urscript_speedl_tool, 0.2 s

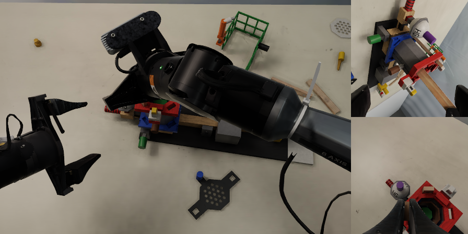R -55 457 306, -38 75 54, 82 1 58, 7. L -154 515 226, 56 57 61, -20 -61 76, 89. Camera 705, 1 90 44, 100 -1 0

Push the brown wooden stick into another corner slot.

speedl(in_tool([-0.022, -0.002, 0.042, -0.02, -0.08, -0.01]), a=5) # right
rq_move(255) # right
speedl(in_tool([0.000, 0.000, 0.000, 0.00, 0.00, 0.00]), a=5) # left
rq_move(25) # left
